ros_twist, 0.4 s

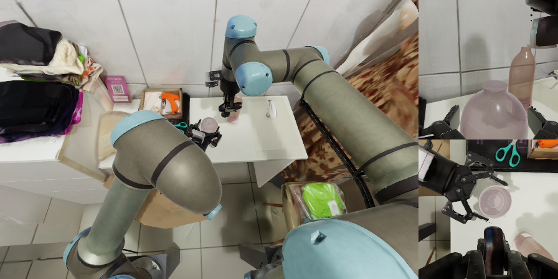R 575 -63 247, -1 0 -100, 100 0 -1, 25. L 587 -2 111, 88 -41 -23, -42 -91 0, 87. Camera 145 51 806, 46 -6 -89, -6 -100 3

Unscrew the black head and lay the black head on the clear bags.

right_twist: {linear: {x: -0.012, y: -0.270, z: -0.052}, angular: {x: 0.00, y: 0.00, z: 0.00}}
right_gripper: {position: 0.000}
left_twist: {linear: {x: -0.168, y: 0.078, z: 0.043}, angular: {x: 0.00, y: 0.00, z: 0.00}}
left_gripper: {position: 0.088}
